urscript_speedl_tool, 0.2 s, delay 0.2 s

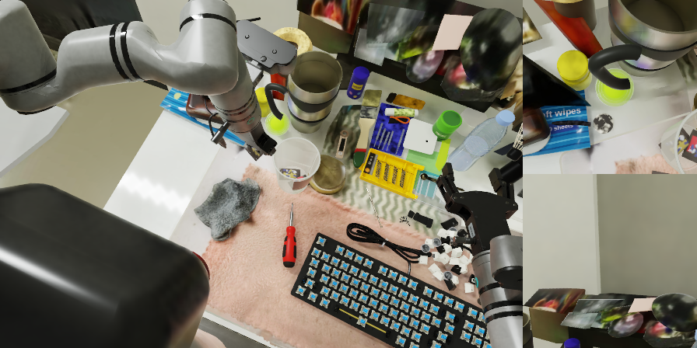R 308 525 229, 12 27 96, 99 1 -13, 64. L -12 612 329, 13 98 15, 80 -1 -60, 17. Camera 753, 0 91 41, 100 1 0

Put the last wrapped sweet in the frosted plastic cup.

speedl(in_tool([0.000, 0.000, 0.000, 0.00, 0.00, 0.00]), a=5) # right
rq_move(0) # right
speedl(in_tool([0.097, 0.106, 0.056, -0.14, 0.08, 0.82]), a=5) # left
rq_move(255) # left
